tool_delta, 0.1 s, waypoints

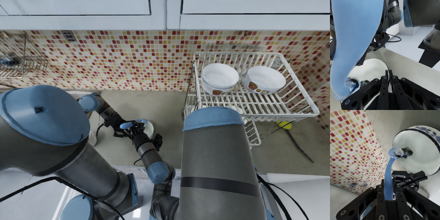R -187 589 312, -50 27 82, -35 81 -48, 28. L -217 688 279, 62 58 -53, -73 18 -66, 7. Camera 758, -2 82 57, 100 2 0

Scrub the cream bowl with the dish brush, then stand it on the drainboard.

R499493500492489533472 L501500500500500499493
